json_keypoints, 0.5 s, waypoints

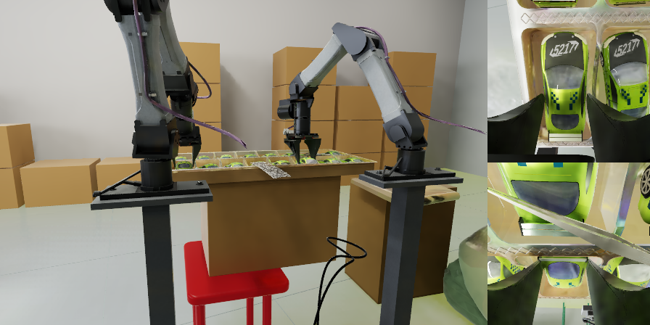R 293 -158 6, -10 3 -99, -4 -100 -3, 50. L 257 248 25, 51 -1 -86, -2 -100 0, 49. Camera -625 269 181, 96 -22 -18, -23 -97 0
{"right": {"points": [304.5, -161.4, 125.4, 294.3, -122.7, 7.0, 291.8, -192.5, 5.1]}, "left": {"points": [195.4, 249.3, 127.9, 256.3, 213.3, 25.0, 257.6, 282.4, 24.8]}}

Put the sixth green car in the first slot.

{"right": {"points": [306.4, -160.9, 123.0, 295.5, -128.8, 4.7, 294.5, -182.9, 2.5]}, "left": {"points": [197.1, 247.7, 120.6, 255.5, 226.0, 15.5, 255.5, 272.1, 16.1]}}
